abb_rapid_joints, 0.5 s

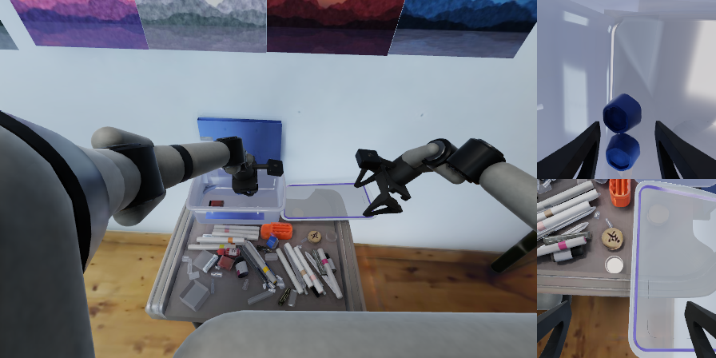R joints -11 56 -14 -117 -2 20 -77, 486 -173 143, 0 55 -83, 100 0 0, 89. L joints -50 15 -65 -52 -4 23 -41, 615 114 38, 25 -14 -96, -97 -7 -24, 44. Torso joints 351. Base. Camera 63 60 629, 71 0 -71, 1 -100 1
T_ROB_R: MoveAbsJ [-10.6,56.1,-14.4,-117.3,-1.6,20.4,-76.8], vmax, fine, tool0;
T_ROB_R: g_MoveTo 89.1;
T_ROB_L: MoveAbsJ [-50.1,15.0,-64.9,-51.8,-4.4,22.6,-41.3], vmax, fine, tool0;
T_ROB_L: g_MoveTo 44.2;
Set_torso [351.3];
Set_base [0.0,0.0,0.0];

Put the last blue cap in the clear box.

T_ROB_L: MoveAbsJ [-50.9,16.2,-65.7,-55.6,-3.2,24.0,-41.6], vmax, fine, tool0;
T_ROB_L: g_MoveTo 47.8;
